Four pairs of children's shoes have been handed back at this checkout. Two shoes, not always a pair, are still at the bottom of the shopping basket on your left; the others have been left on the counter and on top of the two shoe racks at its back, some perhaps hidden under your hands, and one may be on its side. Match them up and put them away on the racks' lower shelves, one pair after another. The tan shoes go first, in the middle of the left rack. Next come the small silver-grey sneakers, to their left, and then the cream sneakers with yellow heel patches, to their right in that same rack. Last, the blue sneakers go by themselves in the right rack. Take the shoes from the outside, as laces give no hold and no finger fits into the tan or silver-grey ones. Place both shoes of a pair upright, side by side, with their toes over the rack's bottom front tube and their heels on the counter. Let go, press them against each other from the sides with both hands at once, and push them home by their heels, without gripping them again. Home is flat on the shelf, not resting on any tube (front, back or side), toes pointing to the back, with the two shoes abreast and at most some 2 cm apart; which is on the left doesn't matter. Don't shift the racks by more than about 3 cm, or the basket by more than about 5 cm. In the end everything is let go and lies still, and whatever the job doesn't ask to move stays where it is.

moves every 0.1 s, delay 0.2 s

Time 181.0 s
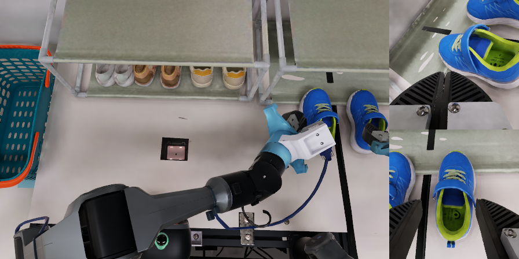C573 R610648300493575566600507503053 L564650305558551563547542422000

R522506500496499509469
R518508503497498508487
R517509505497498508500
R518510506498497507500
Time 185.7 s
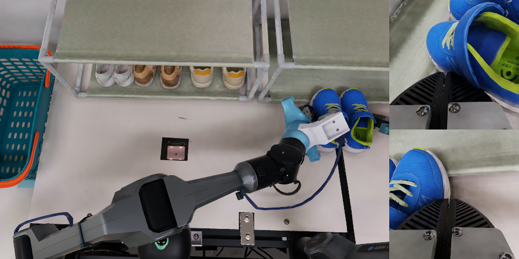C573 R616665311470576558595532507000 L576663313554558561546540421000

R486503498499497502500 L504503495
R486503498499497503500 L503503495
R498501494498497503500 L489501495498501499500
R510499491497497503500 L475499494497499499500
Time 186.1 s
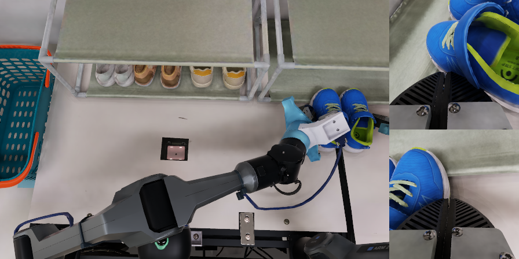C573 R616665311471576558595531507000 L576663313554558561546541421000

R515498481496499502500 L464494493494495498540
R519497472494502500500 L460485496493492496540
R515497462492506497500 L459480496491488495540
R510494458492507494500 L458481496489486494540
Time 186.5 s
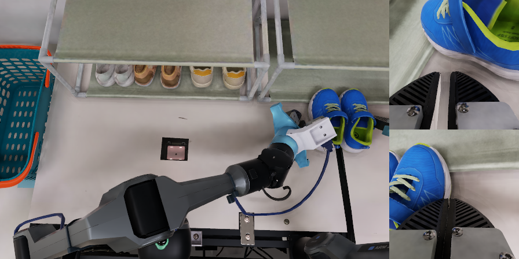C573 R617664308467577555594534509000 L568666309552563558547536419020

R502493456492509491500 L456484497488485495540
R499495457493511488500 L452488498488483495538
R495498460494511485500 L450491500488482496522
R493500462495511482500 L448492503489481496509
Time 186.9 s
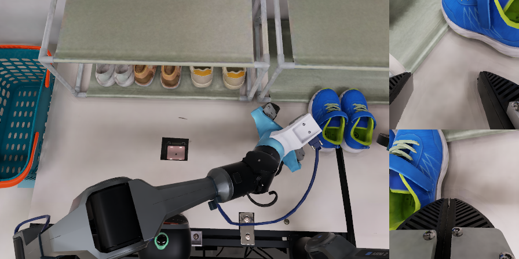C573 R616663296474583550596530501000 L557661305549567556557524422080

R488505468497508482500 L448493507490480495500
R485508473498504482500 L448493509491480495500
R483511481499498484500 L451494513492481495500
R485510489499494487500 L456494515494483495500
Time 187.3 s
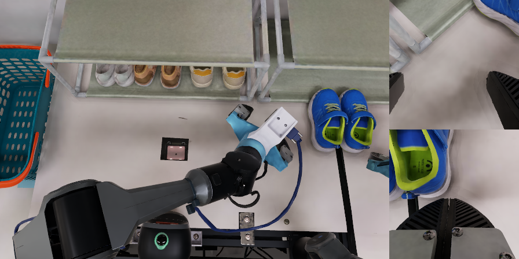C573 R609663284492588547599514492000 L544660303542572555571511431095

R490508494500493490500 L462495515496485496500
R498503498501496493500 L473495512498489497500
R504500499501499495500 L478496511499492498500
R508498500501501496500 L479495511500493499500
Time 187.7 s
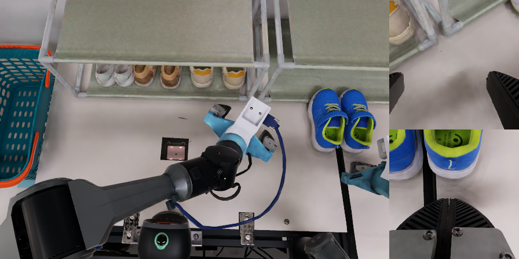C573 R601667280497589545600504499000 L533659305537574556582503442095

R509497500501502496500 L479495511500493499500
R509497500500502497500 L480495511500494499500
R509498500500502497500 L481496510500494499500
R507498500 L482496510500495499500
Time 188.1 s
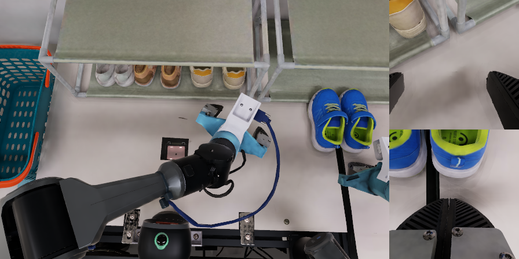C573 R600668280498589545600502501000 L529659307535575557585500447095

R506498500 L483495510500495498500
R504498500 L484495509500495498500
R503499500 L488494508501496499500
R502499501 L491494507
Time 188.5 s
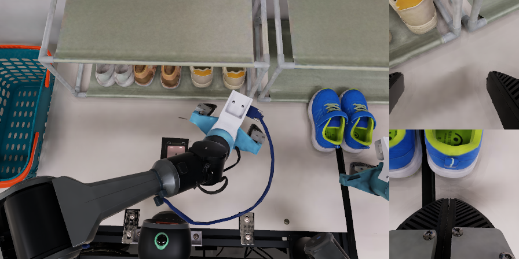C573 R602668280500589545600500500000 L525659308533575557587499451095

L492495506
L492495506
L492495506
L493496505
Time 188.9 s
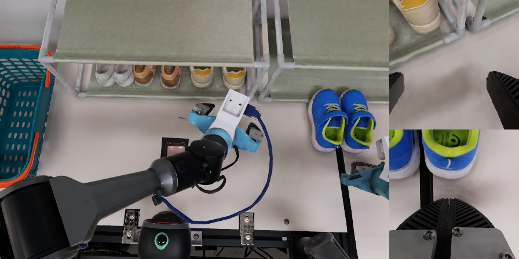C573 R602667280501589545600500500000 L525659308533575558588498452095

L495497504
L497499502
L498500501
hold
